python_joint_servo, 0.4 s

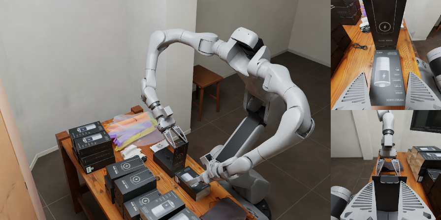R joints 52 -66 -150 -108 53 25 33, 365 -36 219, -4 86 -50, 100 5 0, 67. L joints -47 66 149 -109 -43 -8 -24, 364 110 96, 2 -66 -75, -100 -4 0, 113. Base. Head 0 49. Camera 1180 1017 1353, -47 -68 -56, -83 56 0
right.servo_j([0.914, -1.149, -2.624, -1.883, 0.922, 0.431, 0.571])
right.gripper.move(0.067)
left.servo_j([-0.829, 1.161, 2.602, -1.895, -0.755, -0.135, -0.418])
left.gripper.move(0.113)
base.move(0.000, 0.000, 0.000)
head.move(0.000, 0.857)

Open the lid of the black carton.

right.servo_j([0.923, -1.123, -2.648, -1.877, 0.937, 0.448, 0.555])
right.gripper.move(0.066)
left.servo_j([-0.831, 1.158, 2.608, -1.894, -0.758, -0.137, -0.416])
left.gripper.move(0.114)
head.move(0.000, 0.855)
